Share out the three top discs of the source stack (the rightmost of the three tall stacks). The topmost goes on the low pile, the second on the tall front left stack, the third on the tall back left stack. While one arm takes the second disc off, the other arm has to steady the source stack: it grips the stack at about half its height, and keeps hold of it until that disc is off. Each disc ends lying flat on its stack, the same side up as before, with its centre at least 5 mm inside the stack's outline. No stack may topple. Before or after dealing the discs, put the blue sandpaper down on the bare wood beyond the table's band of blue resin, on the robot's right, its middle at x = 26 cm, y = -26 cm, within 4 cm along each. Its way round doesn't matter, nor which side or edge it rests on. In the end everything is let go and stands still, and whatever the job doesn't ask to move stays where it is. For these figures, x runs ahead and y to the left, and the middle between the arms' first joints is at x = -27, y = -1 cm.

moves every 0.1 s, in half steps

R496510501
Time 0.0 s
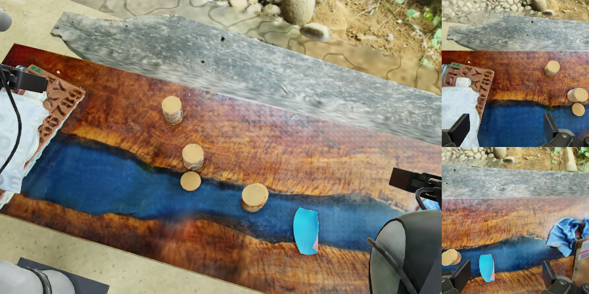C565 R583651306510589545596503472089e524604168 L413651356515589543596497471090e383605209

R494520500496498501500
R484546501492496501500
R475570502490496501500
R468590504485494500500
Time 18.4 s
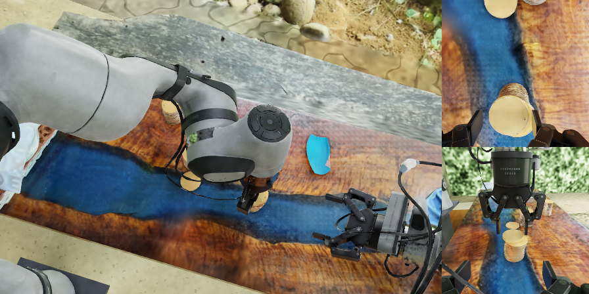C565 R552715312413531538540500592089e572586251 L520728327500600500544500590064e425592307

L504508501
L504508501
L505508503e510502497
L505508503e510502497
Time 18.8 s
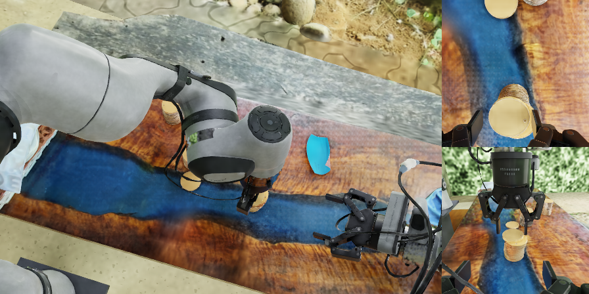C565 R552716312413531538540500592089e572586251 L519729327499600500544500590063e426592307

L507506502
L511500501
L509496501
L507496502
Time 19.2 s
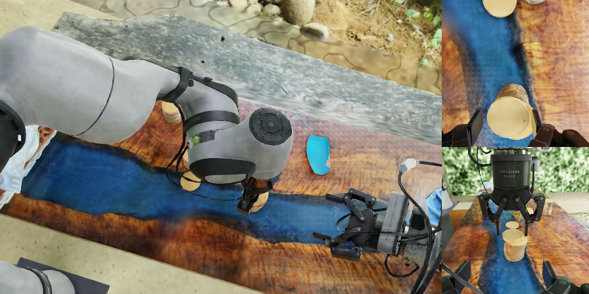C565 R552716312413531538540500592089e572586251 L520729327499600501544500590063e427592307

hold
hold
hold
L501502496
L501502496
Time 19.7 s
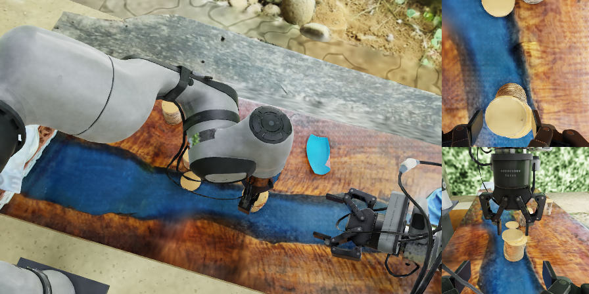C565 R552716312413531538540500592089e572586251 L520729327499600501544499590063e427592307

L501500496
hold
hold
hold
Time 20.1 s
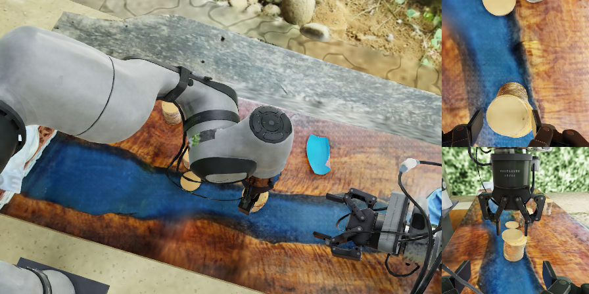C565 R552716312413531538540500592089e572586251 L520729327500600500544500590063e427592307

hold
L498500501500500500481
L498500501500500500481
L498500501500500500482
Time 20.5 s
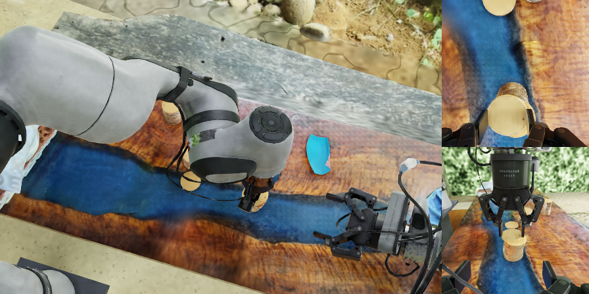C565 R552716312413531538540500592089e572586251 L520729327500600500544500590051e427592307

L498500501500500500494
L498494501500500500494
L498488501500500500494
L489480504500510500490
L477470507500520500490e480476469
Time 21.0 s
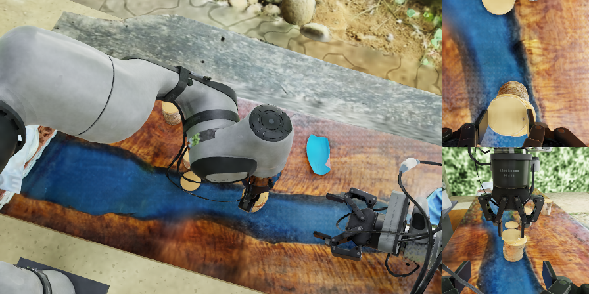C565 R552715312413531538540500592089e572586251 L521729327500600499547501588051e426592306

L454470515502540499490e467468462
L429474522504556501490
L409480523506566500490
L398488522507572502490
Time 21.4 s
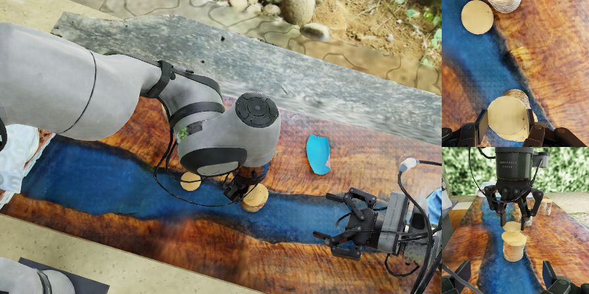C565 R552716312413531538540500592089e572586251 L515726330501600497570501572051e422589304

L393492521507574502490
L393494519507576502490
L397494518507576502490
L397494520507576502490
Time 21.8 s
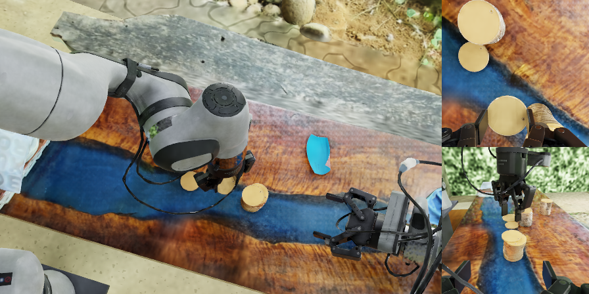C565 R552716312413531538540500592089e572586251 L504726333502600496590500543051e416586301

L398494522509576501490e489464405
L396496523509576503490e503464390
L398498524512572505490
L401500525514568506490
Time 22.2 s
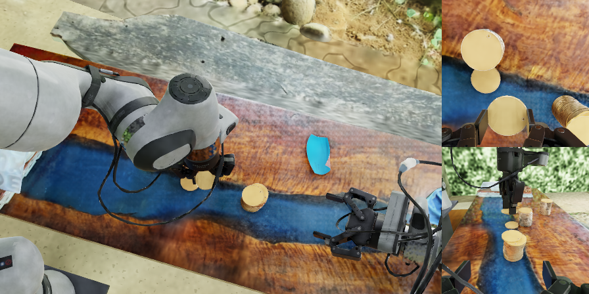C565 R552716312413531538540500592089e572586251 L493725335504600493600496505051e412582293

L421516521515550508490
L437532518516536510490
L461556508511520509490
L480578502506510505490
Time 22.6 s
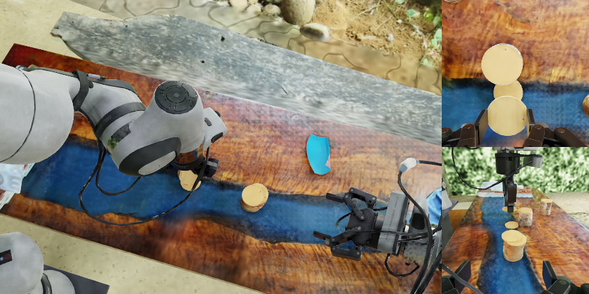C565 R552716312413531538540500592089e572586251 L482727339499600501598501481051e413581287

L496584495
L506586487492500496490
L512572492492498496490
L514552504
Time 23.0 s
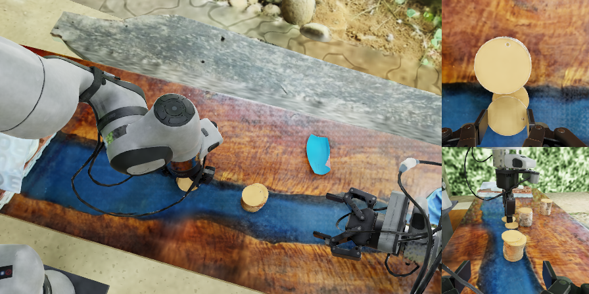C565 R552716312413531538540500592089e572586251 L481739339500600499598500480051e411586303

L514532510
L512520513
L509510510
L508506506
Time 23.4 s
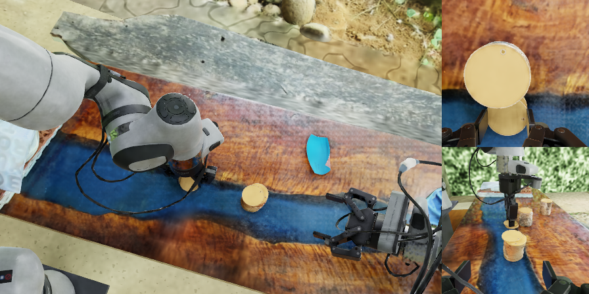C565 R552716312413531538540500592089e572586251 L482742340500600498598499481051e411589309

L505504503
L504504501
L503504501
L503504501
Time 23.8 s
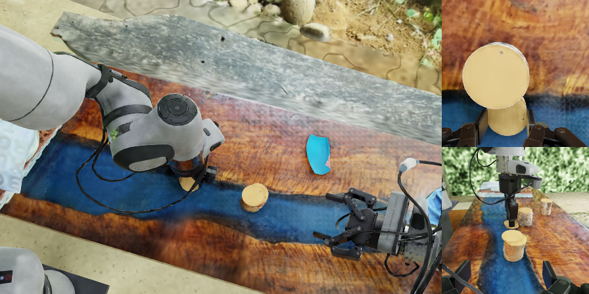C565 R552716312413531538540500592089e572586251 L482742340500600499598500481051e411589309

L503504501
L503504501
hold
hold
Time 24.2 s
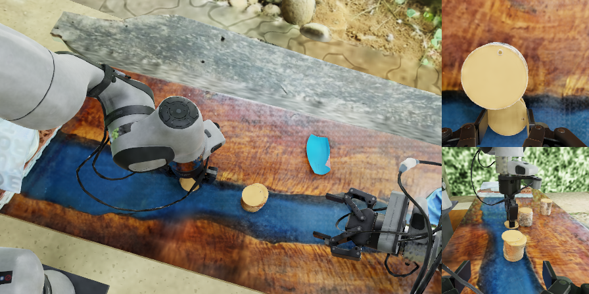C565 R552716312413531538540500592089e572586251 L482743340500600500598500481051e412590309

hold
hold
hold
hold
hold
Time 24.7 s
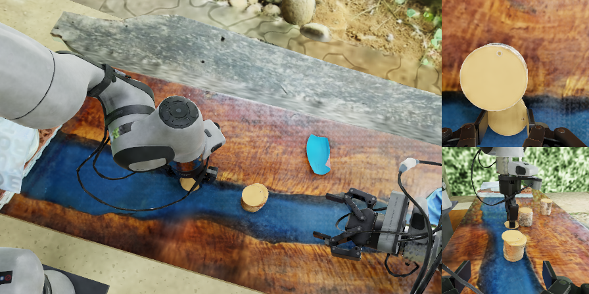C565 R552716312413531538540500592089e572586251 L482743340500600500598500481051e411590310

L500498500500502500524
L500498500500502500524
L500486500500502500524
L500474500500502500512
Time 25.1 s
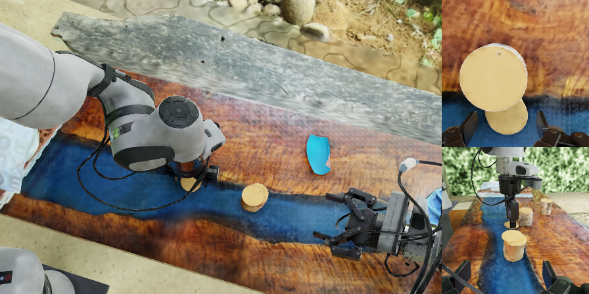C565 R552716312413531538540500592089e572586251 L482743340500600500598500481075e411590310

L499440498
L496408499
L499392496
L501390496505500509500
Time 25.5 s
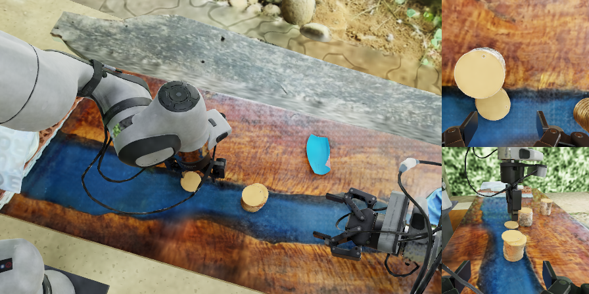C565 R552716312413531538540500592089e572586251 L488732340505600497598494481074e409586303

L514420483508488512500
L532448475506478513500e540476420
L536472474504456511500
L540486473498438507500
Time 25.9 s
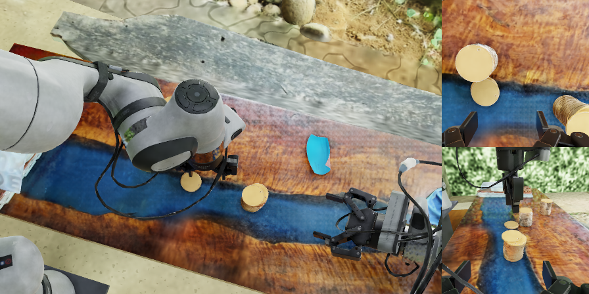C565 R552716312413531538540500592089e572586251 L495724337502600501600498494074e413582292

Re510502493 L535492478495426506500
Re510502493 L531496484495422504500
L531500484495420504500
R503504497 L534502481494420502500
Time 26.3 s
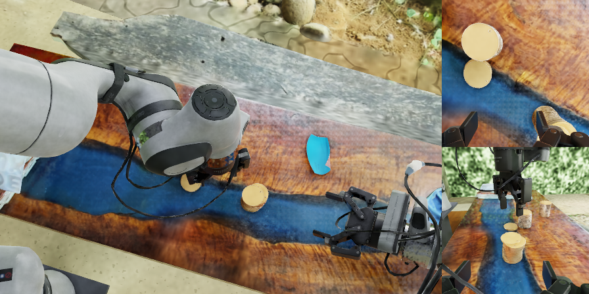C565 R552715313413530539540500592089e573586250 L500722335501600502596498529074e416583292

R490516501 L536504480494420502500
R475528508 L536504482494420502500
R445552524 L536504482495420504500
R420572538 L537504484495422504500
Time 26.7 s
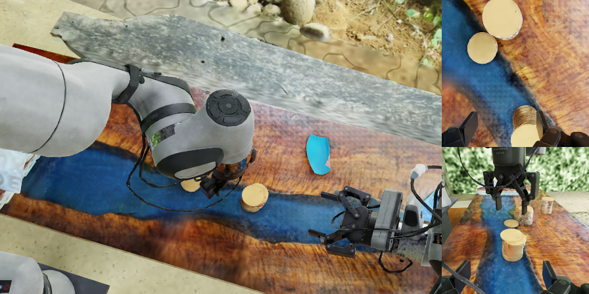C565 R549719314413532537539499592089e577588250 L507722332502600502572497570074e419584295

R400586549e662586467 L543506482495430504500
R386594557502504506500e700628462 L546510481495438504500
R385582562503504510500e697646465 L554520479495458504500
R388562563506504513500 L562528476495474504500
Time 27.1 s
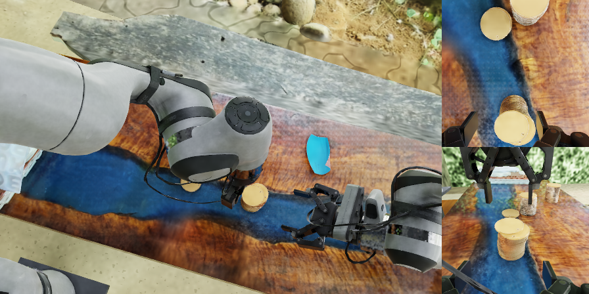C565 R535732321414536536539500592089e595599247 L514723329502600503548497588074e422586298

R405540551504504513500 L554534479493486504500
R425530541505500509500 L543538482493494504500e542534539
R438520530506498505500e573600493 L523532493495496504500e531524526
R445516524e557588494 L508526499
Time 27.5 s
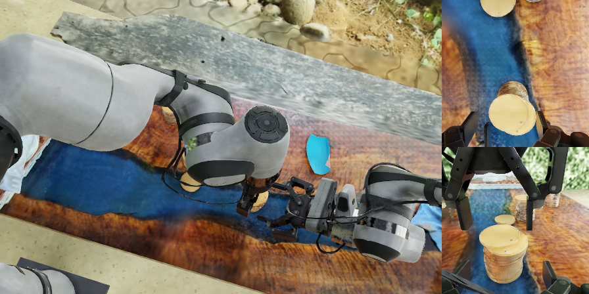C565 R523737328413531538541501591089e610616248 L520728326501600500545499589074e427590303

R456510514 L501512502
R465506509 L499504503
R477504501e528546483
R488504495e521532481
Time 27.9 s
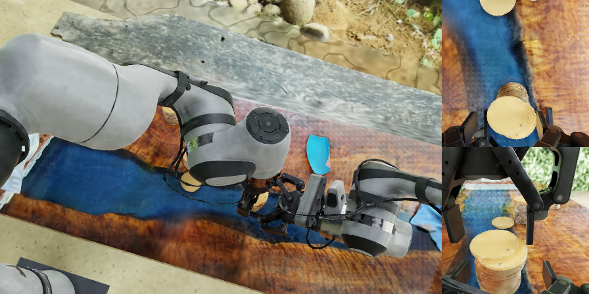C565 R519738330413530539541501591089e614623248 L520730327501600500544500590074e428591304

R491500492
R493498492
R493498490
R492500488
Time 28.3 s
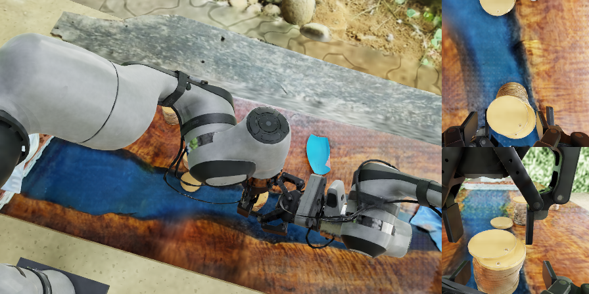C565 R519738331413530539541499591089e616626246 L521730327501600500544500590074e429591304

R492500488
R492500488
R494500487
R494500489
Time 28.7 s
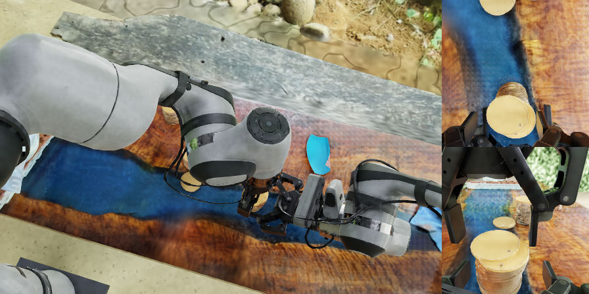C565 R518738330412530538539500592089e616626246 L521730327501600500544500590074e429591304

R498500492
hold
hold
hold
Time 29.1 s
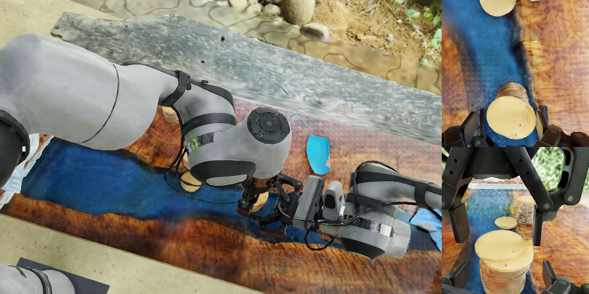C565 R518738329412530538539500592089e617626245 L520730327500600500544500590074e429591304

hold
hold
R501500502500500500460 L500500500500500500489
R501500502500500500460 L500502500500500500489
R501500502500500500460e515524481 L500502500500500500490
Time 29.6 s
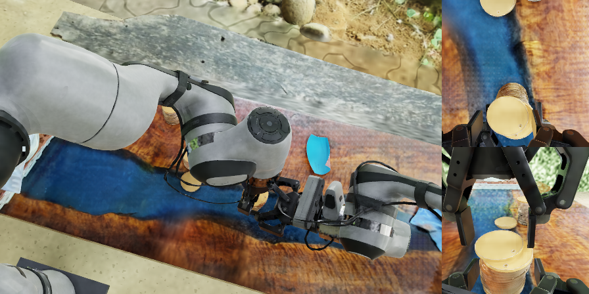C565 R518738329412530537539500592062e617627245 L520730327500600500544500590063e429591304

R501500502500500500468e521532472
R501498502498502501485
R501498502501504502487
R498500501501502502487
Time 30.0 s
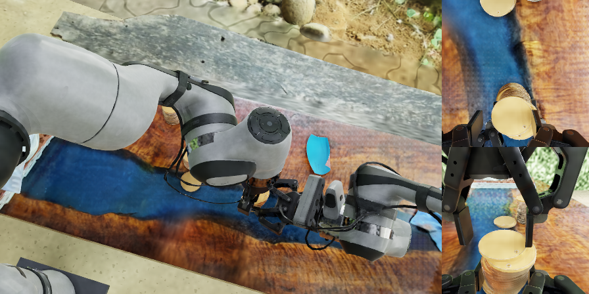C565 R518738329413531538540500592052e619630243 L520730327500600500544500590063e429591304

R497500499500500500487
hold
hold
hold
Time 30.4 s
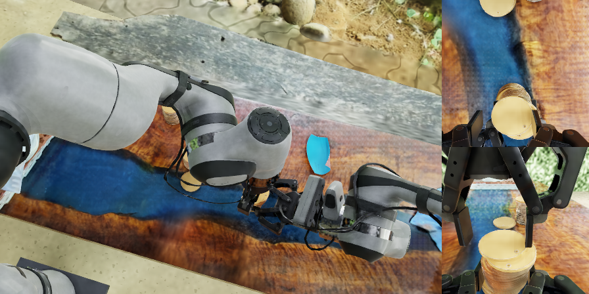C565 R518738330413530538540500592052e619631242 L520730327500600500544500590063e429591304

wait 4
L501502502
L502500506
L502500508
L503500510
L504498507
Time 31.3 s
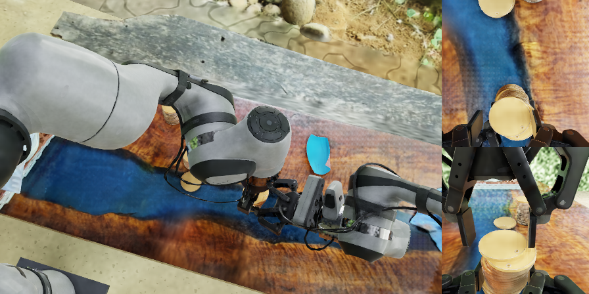C565 R518738329413530538540500592052e619631242 L520730328500600500544500590063e429591304

L504498505
L503498503
hold
hold
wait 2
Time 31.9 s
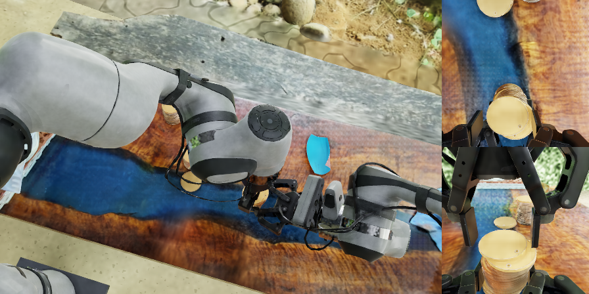C565 R518738329413531538540500592052e619631242 L521730328500600500543500590063e429592304

hold
hold
hold
hold
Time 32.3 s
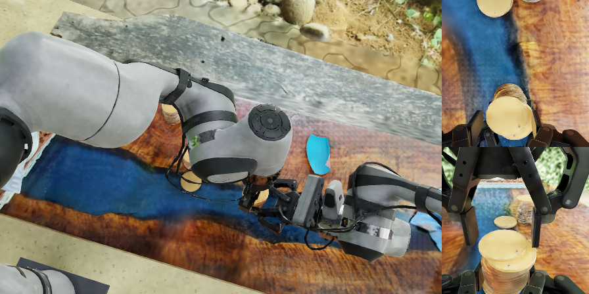C565 R518738329413531537539500592052e619630242 L521730328500600500543500590063e429592304

hold
hold
L500500500500502500481
L500500500500502500481
Re514526479 L500500500500500500482
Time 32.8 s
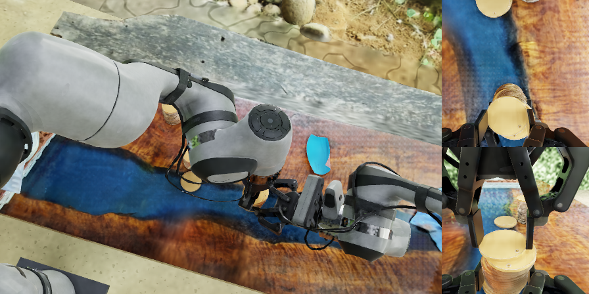C565 R518738329413531537539500592052e619630242 L521730328500600500544500590051e429592304

Re518534471 L500500500500500500493
L498494501500500500493
R499498504503504503490 L498486501500500500493
R498498507503506503490e526556462 L481472512
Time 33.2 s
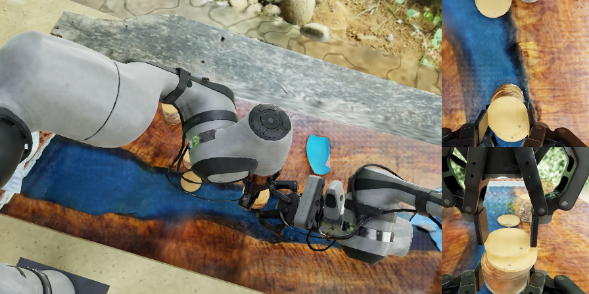C565 R519738328412533535538501593052e620631240 L521729329500600500545500589051e428592304

R497498511503504503490e526560464 L464458524
R495498512503504503490 L425454549
R495498512502504506490 L393452566
R497498509 L362462580
